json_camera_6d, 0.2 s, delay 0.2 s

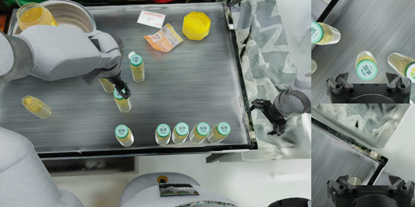R 376 68 832, 0 34 94, 52 80 -29, 93. L -142 -50 907, 1 33 94, -66 -71 25, 87. Camera 1015, 0 -34 -94
{"right": {"position": [0.376, 0.068, 0.832], "rotation": [0.851, -0.494, 0.177, 0.524, 0.801, -0.289], "gripper": 0.093}, "left": {"position": [-0.142, -0.050, 0.907], "rotation": [-0.752, 0.625, -0.211, -0.659, -0.708, 0.253], "gripper": 0.087}}

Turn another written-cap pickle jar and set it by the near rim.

{"right": {"position": [0.376, 0.068, 0.832], "rotation": [0.851, -0.494, 0.177, 0.524, 0.801, -0.289], "gripper": 0.094}, "left": {"position": [-0.146, -0.022, 0.974], "rotation": [-0.758, 0.614, -0.221, -0.652, -0.713, 0.257], "gripper": 0.079}}
